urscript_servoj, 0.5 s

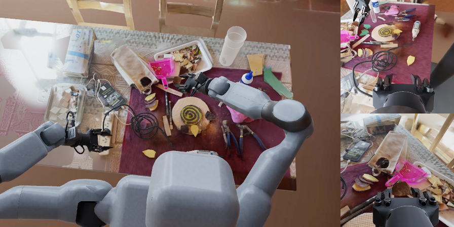R joints 31 59 -101 81 83 -5 -9, 613 6 113, 37 59 -71, 90 -42 12, 55. L joints 45 18 26 -120 -44 -6 35, 259 279 169, 17 -62 -76, -97 -26 0, 55. Camera 21 7 1380, 31 2 -95, 10 -99 2
servoj([0.5485, 1.0284, -1.7650, 1.4134, 1.4476, -0.0909, -0.1656]) # right
rq_move(98) # right
servoj([0.7895, 0.3178, 0.4535, -2.0964, -0.7747, -0.0997, 0.6147]) # left
rq_move(97) # left

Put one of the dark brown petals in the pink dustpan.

servoj([0.3682, 1.3311, -1.6424, 1.0720, 1.6088, -0.1429, 0.0247]) # right
rq_move(214) # right
rq_move(96) # left
